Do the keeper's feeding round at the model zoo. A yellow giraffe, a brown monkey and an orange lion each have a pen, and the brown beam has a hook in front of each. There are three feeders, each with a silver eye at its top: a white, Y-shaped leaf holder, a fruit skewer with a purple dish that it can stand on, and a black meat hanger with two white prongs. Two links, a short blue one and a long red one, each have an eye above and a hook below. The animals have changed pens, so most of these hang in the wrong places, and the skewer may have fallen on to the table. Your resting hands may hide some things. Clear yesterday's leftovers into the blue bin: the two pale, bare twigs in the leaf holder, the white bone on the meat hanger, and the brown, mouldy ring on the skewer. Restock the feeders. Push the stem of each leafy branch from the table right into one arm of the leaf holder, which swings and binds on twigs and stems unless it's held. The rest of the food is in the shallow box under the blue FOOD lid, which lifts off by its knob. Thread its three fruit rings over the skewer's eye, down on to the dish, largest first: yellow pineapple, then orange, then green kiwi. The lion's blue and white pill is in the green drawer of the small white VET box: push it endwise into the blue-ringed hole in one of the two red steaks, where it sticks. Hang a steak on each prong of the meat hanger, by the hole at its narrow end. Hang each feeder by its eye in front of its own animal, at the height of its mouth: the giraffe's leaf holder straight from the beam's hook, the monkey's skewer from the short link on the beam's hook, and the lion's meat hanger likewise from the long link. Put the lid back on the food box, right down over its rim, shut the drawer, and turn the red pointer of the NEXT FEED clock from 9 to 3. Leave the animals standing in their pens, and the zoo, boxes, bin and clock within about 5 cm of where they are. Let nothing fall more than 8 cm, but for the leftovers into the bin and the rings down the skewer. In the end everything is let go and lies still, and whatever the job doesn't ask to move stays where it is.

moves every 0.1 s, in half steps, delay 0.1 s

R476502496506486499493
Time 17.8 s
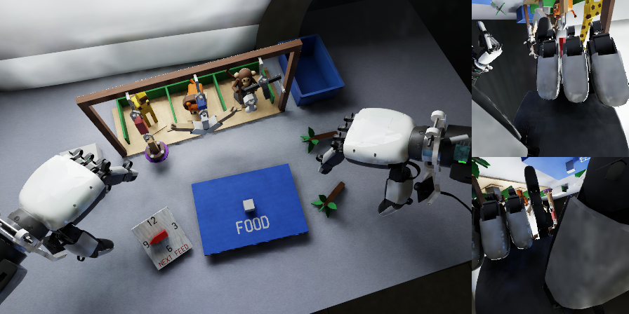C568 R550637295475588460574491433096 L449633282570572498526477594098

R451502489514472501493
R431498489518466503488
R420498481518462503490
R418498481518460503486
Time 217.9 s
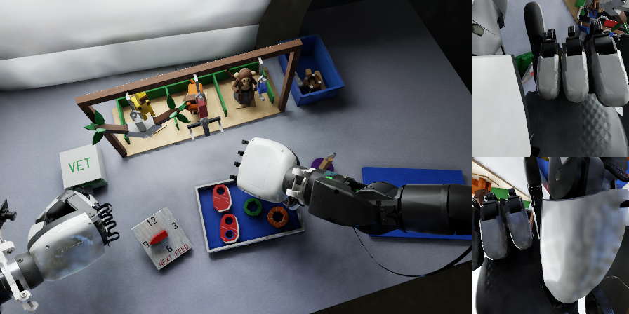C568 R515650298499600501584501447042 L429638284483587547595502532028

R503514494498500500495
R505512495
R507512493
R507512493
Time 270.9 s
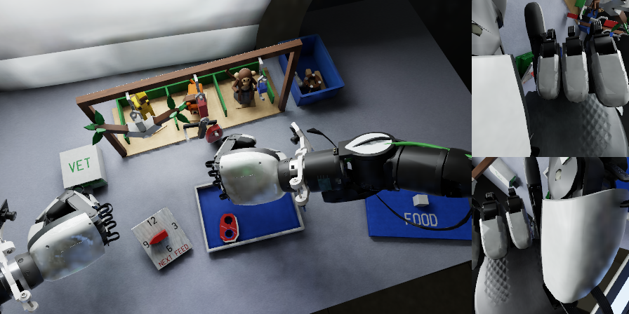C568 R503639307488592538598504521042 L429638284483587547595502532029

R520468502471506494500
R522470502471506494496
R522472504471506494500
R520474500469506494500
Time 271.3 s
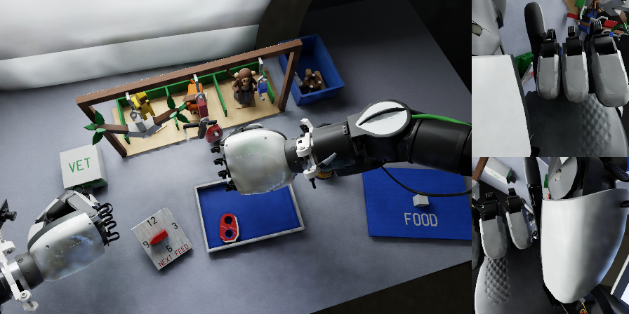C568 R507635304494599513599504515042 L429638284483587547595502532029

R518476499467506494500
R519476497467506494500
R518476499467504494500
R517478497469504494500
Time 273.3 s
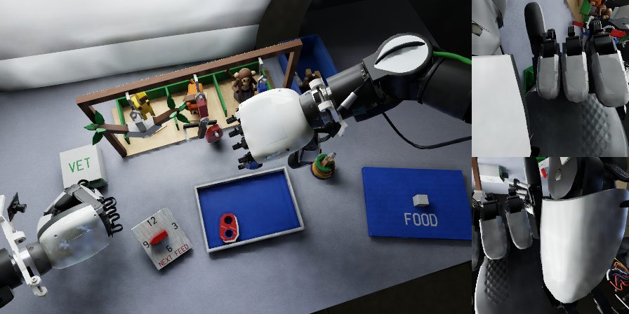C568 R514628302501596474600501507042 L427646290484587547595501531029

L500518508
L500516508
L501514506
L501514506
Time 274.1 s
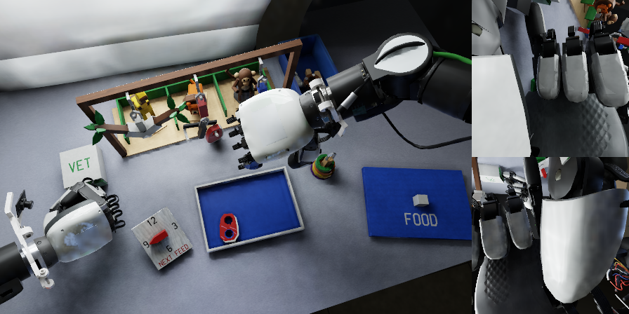C568 R514628302501596474600501507042 L427651292484587547595501531029

hold
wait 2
L502500500502500498469
L502500500500500500469
L502502500500500500483
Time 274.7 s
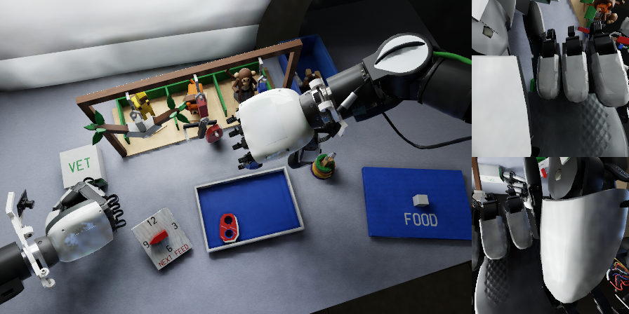C568 R514628302501596474600501507042 L427651292484587547595500531016

L498500500500500500492
L498500500500500500492
L500500500500500500492
L504500480
L509498463
L508500469
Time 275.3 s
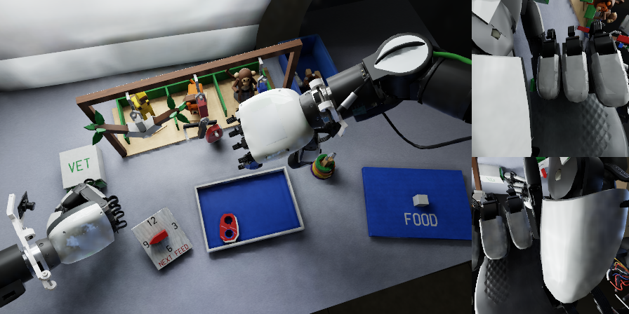C568 R514628302501596474600501507042 L428651289484586548595500531013

L509500471
L509500471
L510502467
L508500479
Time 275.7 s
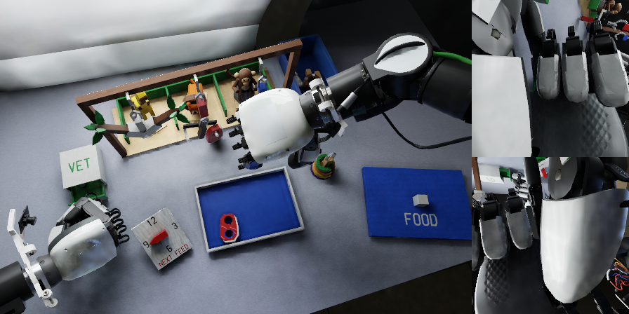C568 R514628302501596474600501507042 L430651285484586548595500531013

L505500483
L505500485
L505502483
L505500483
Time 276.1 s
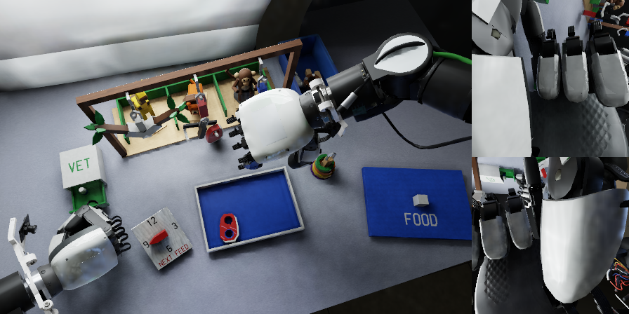C568 R514628302501596474600501507042 L431651281484586548595500531013

L505500483
L507500483
L504502489
L503502494
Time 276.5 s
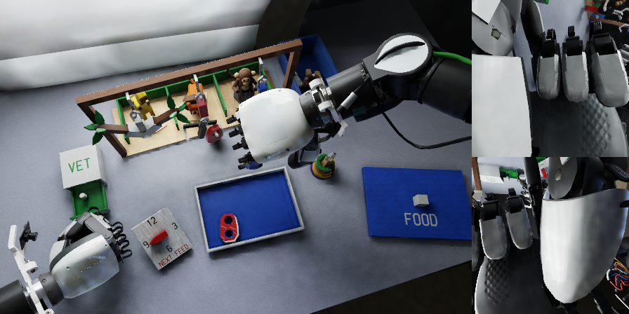C568 R514628302501596474600501507042 L432651279484587548595500531013

hold
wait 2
L500500498500500500521
L500500498500500500521
L500500498500500500514
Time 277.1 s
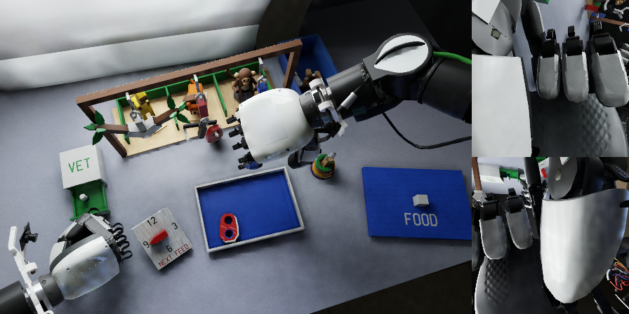C568 R514628302501596474600501507042 L432651278484587548595500531015

L500500500500500500510
L500500500500500500507
L500498500500500500506
L500500500500500500505
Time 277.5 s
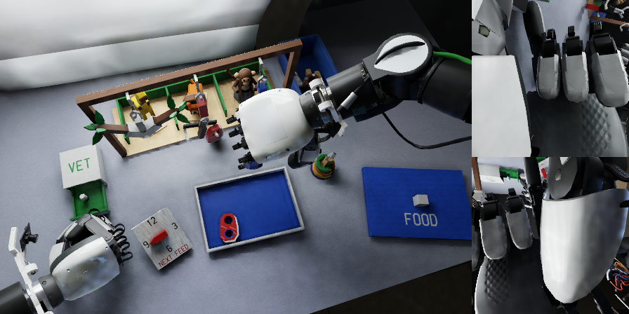C568 R514628302501596474600501507042 L432651278485587547595500531023

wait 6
L500470500
L502440498
L495446505495486495500
L487466514487474492500
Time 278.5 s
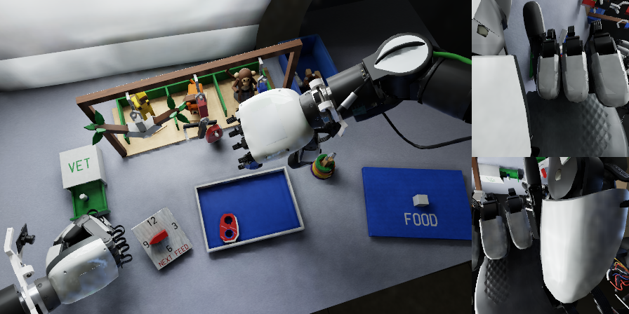C568 R514628302501596474600501507042 L433644277486588545594498533024

L486482520484470489500
L488488520484470489500
L490492521484470489496
L486492522484468489500
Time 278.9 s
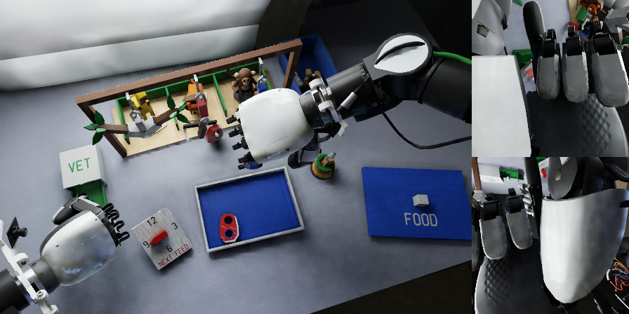C568 R514628302501596474600501507042 L431643281486594530585496553024

L487492524484468487500
L487492524484470487500
L485490524484470489500
L481492523484470489500
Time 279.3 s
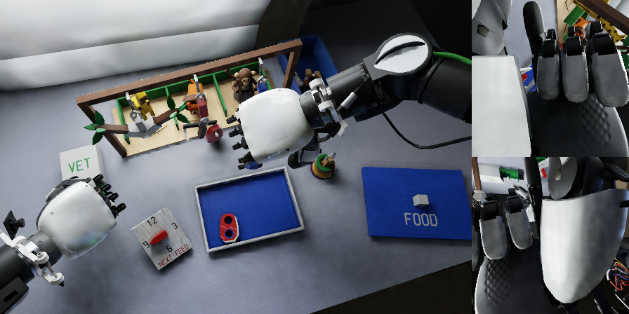C568 R514628302501596474600501507042 L429642285491598515570495571024

L483494523484468489494
L486496522484468489494
L491500517485474491495
L492504513487482493500
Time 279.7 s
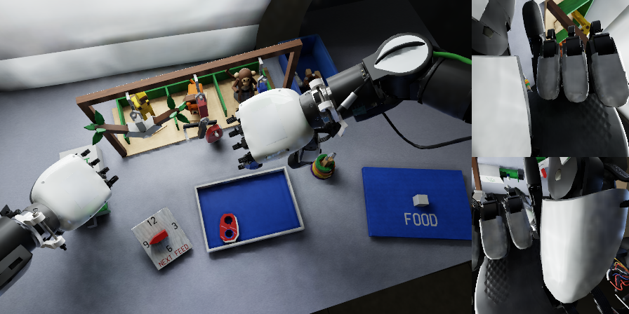C568 R514628302501596474600501507042 L427641289498600503554498584019

L495510507493490497500
L497514506
L502518500
L502520498
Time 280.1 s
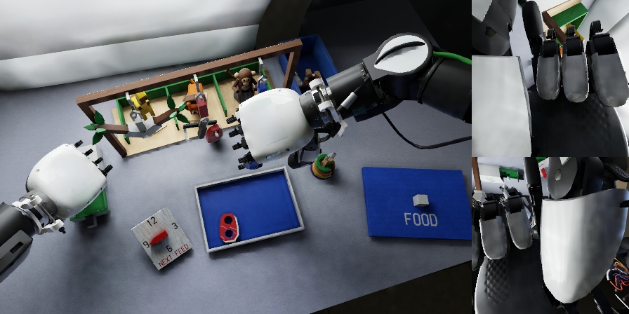C568 R514628302501596474600501507042 L426643290499600500549501587018

L500516500
L502508502
L502504502
hold
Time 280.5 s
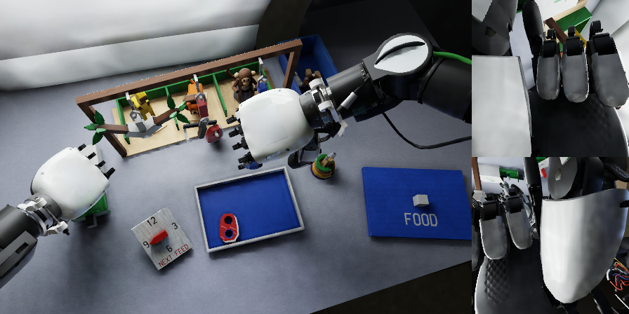C568 R514628302501596474600501507042 L426644290500600499549501587018

hold
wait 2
L502506500
L502512500
L502510500
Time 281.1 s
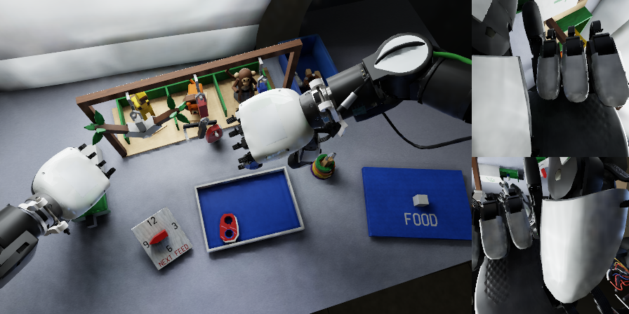C568 R514628302501596474600501507042 L426645290499600500549500587018

L502510500
L502512500
L500510498
L502510498
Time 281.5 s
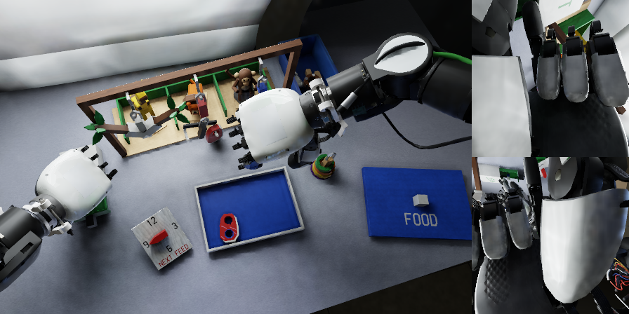C568 R514628302501596474600501507042 L426647290500600500549501587018

L500510500
L500508500
L502506500
hold
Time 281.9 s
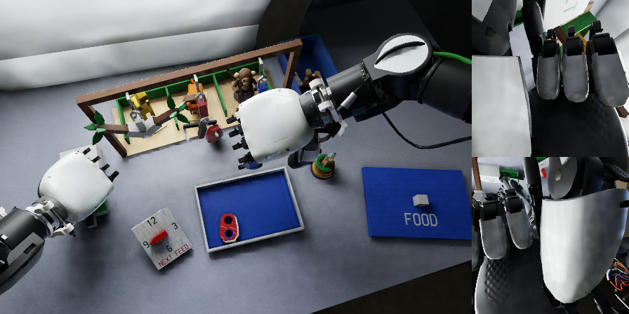C568 R514628302501596474600501507042 L426649290500600500550500587018

hold
hold
hold
L500502500500502500484
L500502500502502500484
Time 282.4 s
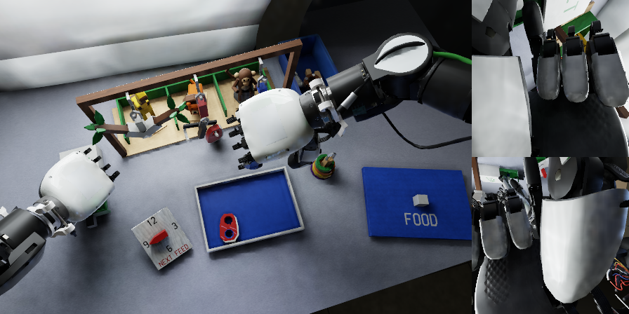C568 R514628302501596474600501507042 L426649290500600500550500587014

L500502500502500500494
hold
hold
hold
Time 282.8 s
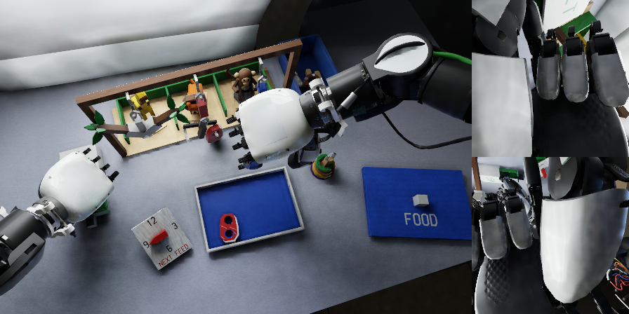C568 R514628302501596474600501507042 L426649290499600501550500587007

L500492500
L500486500
L500464500
L498444502
L491456502
L487480502
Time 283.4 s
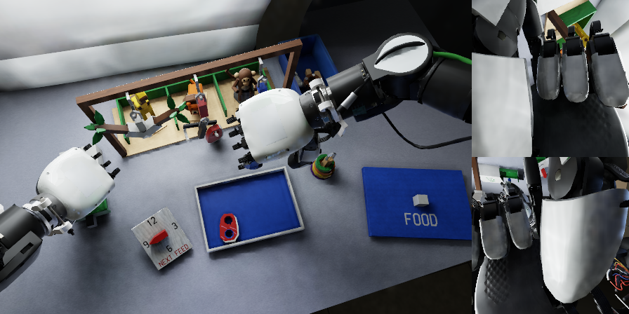C568 R514628302501596474600501507042 L428642291501600501550499586007

L490496498
L496498499
hold
hold
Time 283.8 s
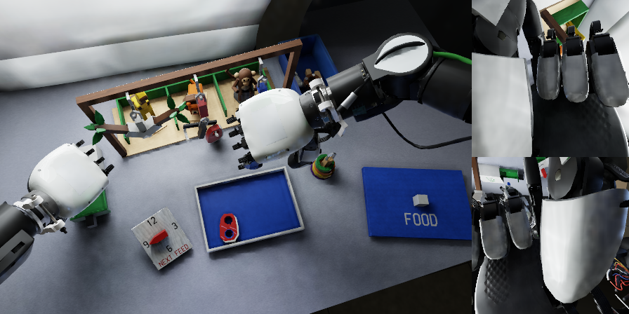C568 R514628302501596474600501507042 L426641291500600501550499587007

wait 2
L527498489498512500498
L555498478498524500498
L555498480500524500498
L559492487500522498498
L567486492500524498498
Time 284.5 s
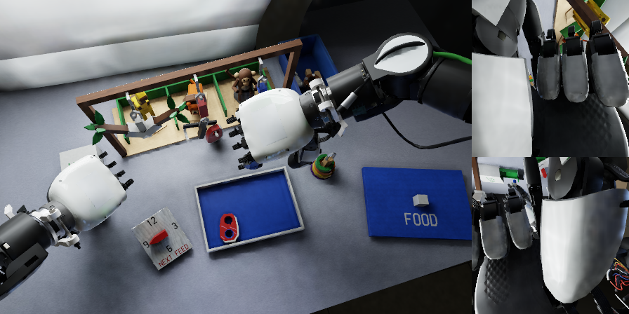C568 R514628302501596474600501507042 L437642286501600498562501579007

L569482492502528500498
L571482493502528500498
L569482492502526500498
L571480493504524501498
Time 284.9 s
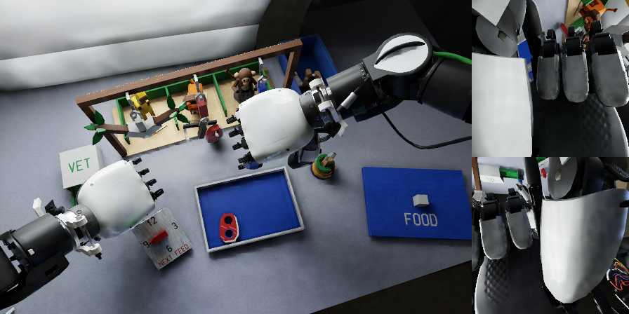C568 R514628302501596474600501507042 L449639285502600498573500568007

L550488495504518501498
L552492492502518500498
L561494489502522500498
L565492488504524501498
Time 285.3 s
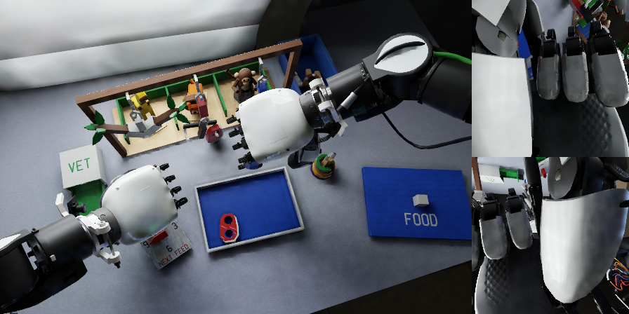C568 R514628302501596474600501507042 L460636283501600500582499557007

L553494490502520500498
L540500491502516500498
L534502494502514502498
L530504493500510500498
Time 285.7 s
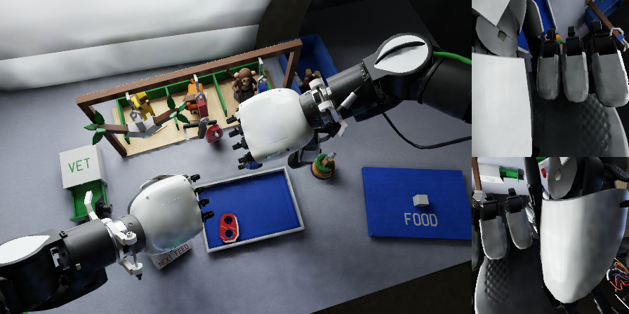C568 R514628302501596474600501507042 L469636281501600500588499547007

L527502497502510500498
L523502494500508500498
L521502496500508500498
L519502497500506500498
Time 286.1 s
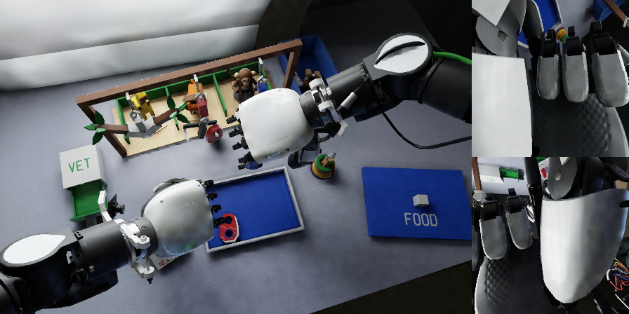C568 R514628302501596474600501507042 L474636280501600500591499542007

L517502497502506500498
L517500497500506500498
L513500496
L506500501
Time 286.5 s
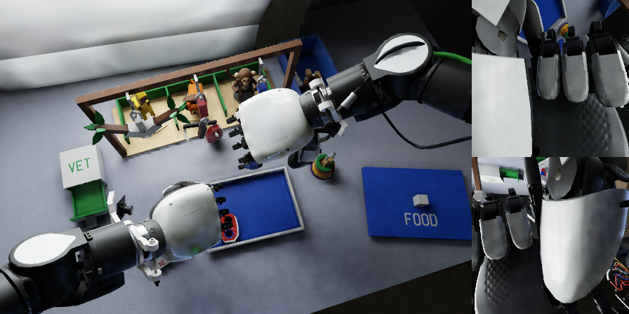C568 R514628302501596474600501507042 L477636279501600499592499540007

hold
hold
hold
L530506491502512500498
L556514482502522500498
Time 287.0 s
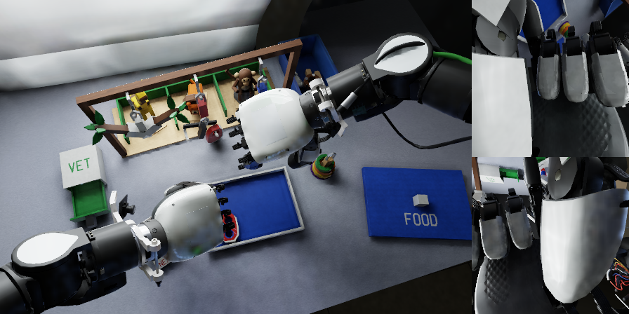C568 R514628302501596474600501507042 L477637280500600500593500538007

L567516478500524500498
L565516480500524500498
L553516488502522500498
L545514490502520500498
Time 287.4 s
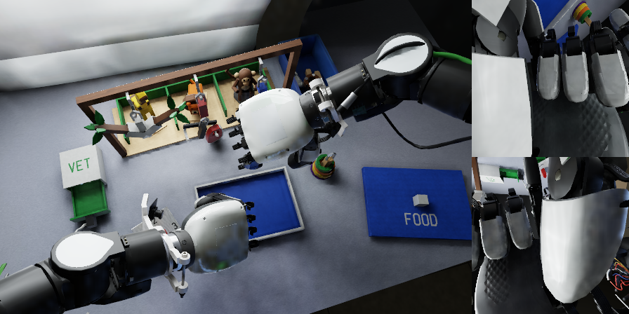C568 R514628302501596474600501507042 L489640276500600500597500523006

L536512492500516500498
L525506495500510500498
L513510496
L506514499
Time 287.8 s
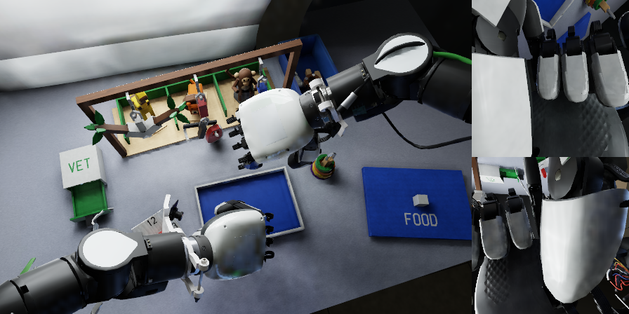C568 R514628302501596474600501507042 L494642275500600501599500515006

L502518498
L502518498
L502518498
L502516498
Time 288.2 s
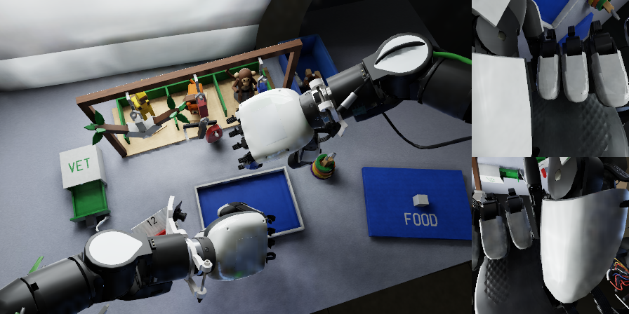C568 R514628302501596474600501507042 L495645274500600501599500515006

L500512498
L500506498
hold
hold
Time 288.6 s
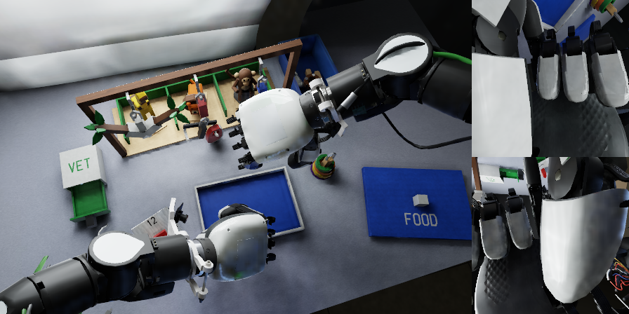C568 R514628302501596474600501507042 L495646274500600500599500515006

hold
L500506500
L500512500
L500514498
L500514498
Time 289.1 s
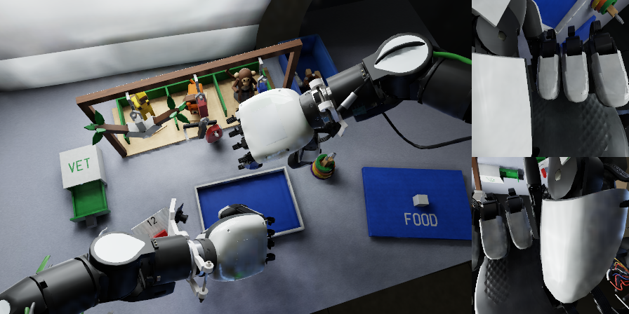C568 R514628302501596474600501507042 L495648274500600500599500515006

L500510498
L500508500
L500508500
L500510500
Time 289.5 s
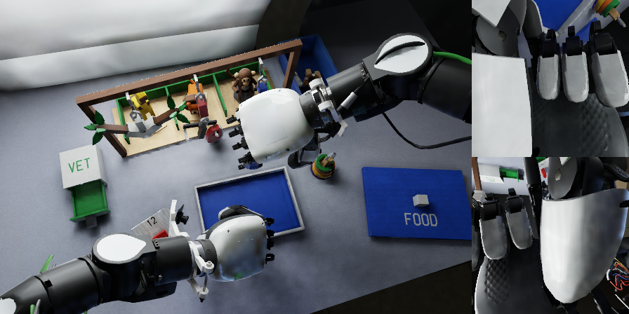C568 R514628302501596474600501507042 L495649274500600500599500516006

L500510498
L500508498
L500500500500500500499
hold
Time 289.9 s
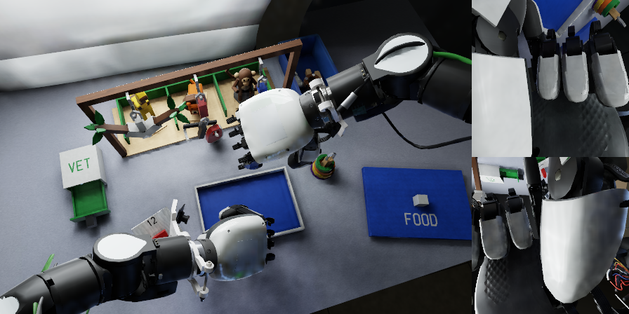C568 R514628302501596474600501507042 L495650275501600501599499515006

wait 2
L500504500
L500506500
L500508498
L498510498
L498510498
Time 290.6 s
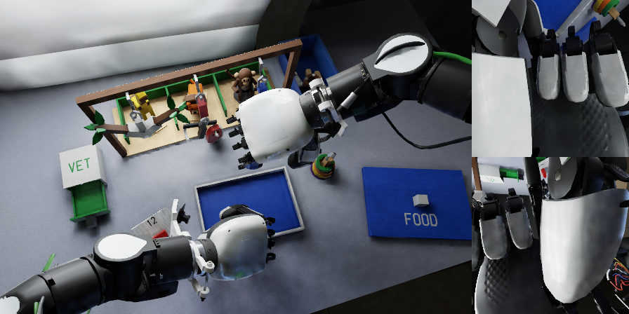C568 R514628302501596474600501507042 L495650275501600502599499515006

L500500500500500500499
hold
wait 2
L500502500500500500520
L500502500500500500520
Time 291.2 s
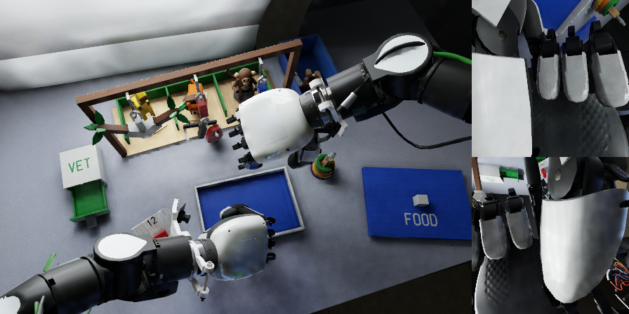C568 R514628302501596474600501507042 L495650275501600502599499515007

L500502500500500500514
L498500500500500500509
L498500500500500500506
L498500500500500500505
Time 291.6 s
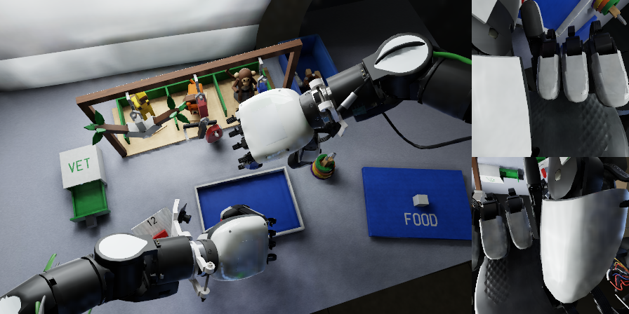C568 R514628302501596474600501507042 L496650275501600502599498514015

L498500500500500500505
L498502500500500500505
hold
hold
hold
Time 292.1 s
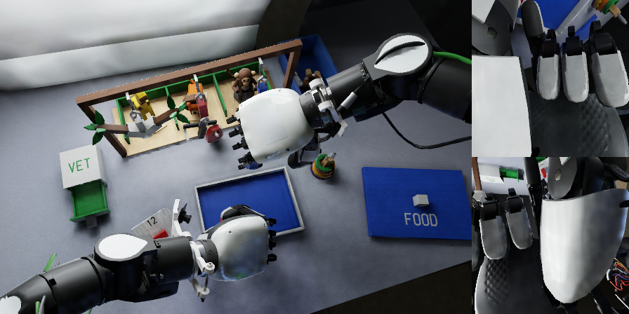C568 R514628302501596474600501507042 L496650275502600502599498514016

hold
L496472501
L491442502504498501500
L466442508514500501507
L441456509516498499507
L430474505510494500506
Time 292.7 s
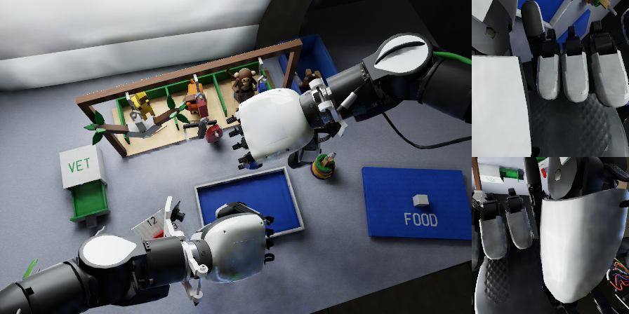C568 R514628302501596474600501507042 L491642275501600507599498514018

L429476509510492500508
L430476513513494498507
L430476513513494498506
L453482512509496498505
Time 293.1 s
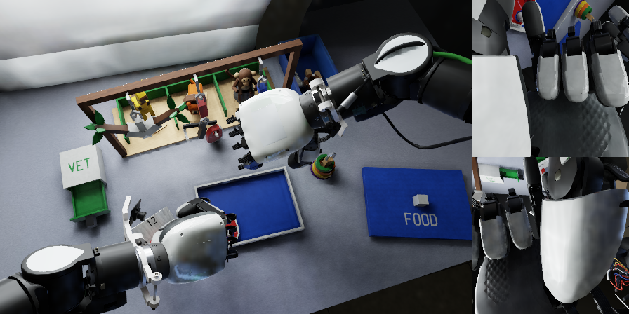C568 R514628302501596474600501507042 L478640277499599514598498518021

R485512481 L451486511508494500508
R470522462 L443486514514496499507
R462530444 L433486512516494499506
R455532435 L423490508516492501506
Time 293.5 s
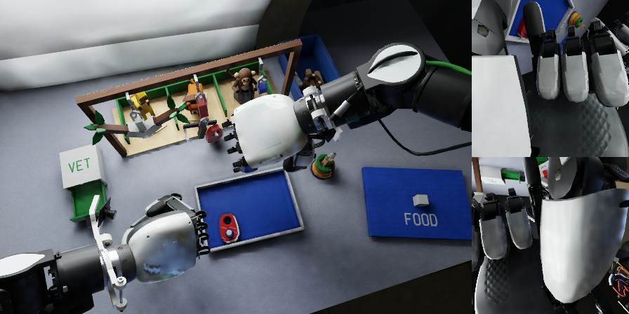C568 R510631298501597475600500506042 L465638279497597524598498521024

R453532434 L424496502514492503505
R453532434 L429498497514494501505
R455532435 L430500493516494501500
R458530439 L435504490516492501500
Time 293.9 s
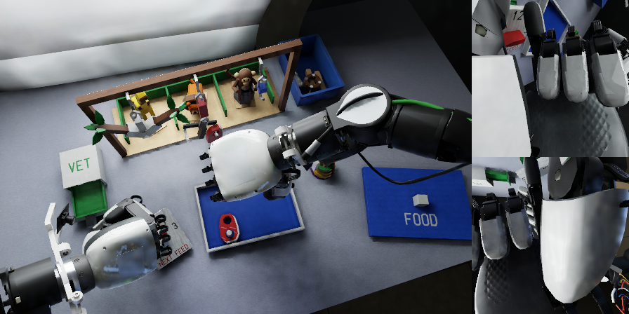C568 R502637287501597475600500506042 L449639278493594534597499524026

R465526447 L445504490514492501500
R475518461 L465502491508494500500
R486510475 L475504493508496500500
R494504489 L481508494510496500500
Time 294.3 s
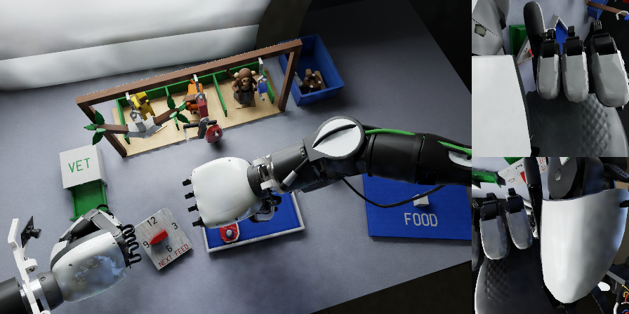C568 R497640281501597474600500507042 L439640276488591540596501528026

R499502496 L487512493508496500500
L491510494506498499500
L494506497505498497500
L496504499504498499500
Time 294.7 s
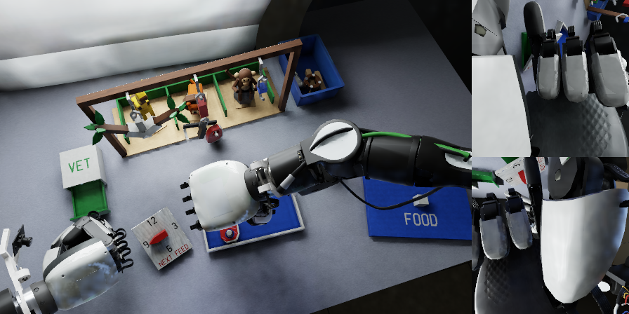C568 R497640280501597474600501507042 L435642274485589544595501530026

L496502499506498499500
L496504497506498499500
L496504497506498499500
hold
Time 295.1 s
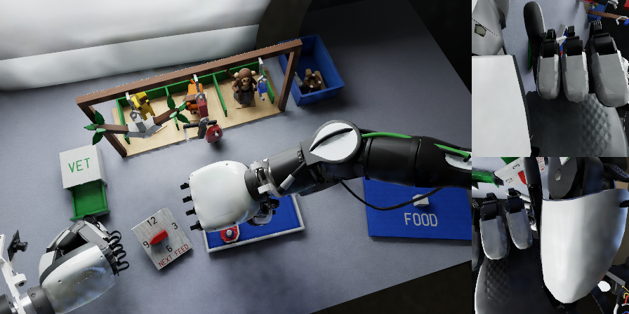C568 R497641280501597474600500507042 L433644273483587546595502531026

L506498503
L507496505
L507496503
L507496503
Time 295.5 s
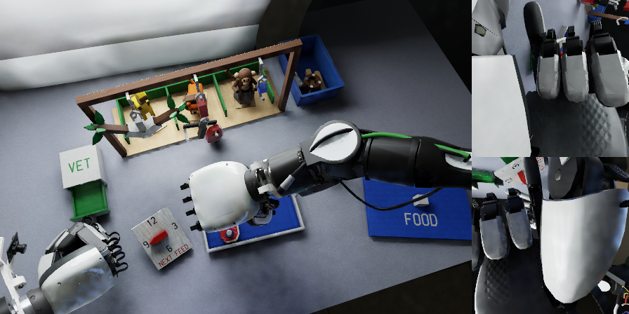C568 R497641280501597474600500507042 L432644273482587546595502531026

L507494503
L506496503
L504498503
hold
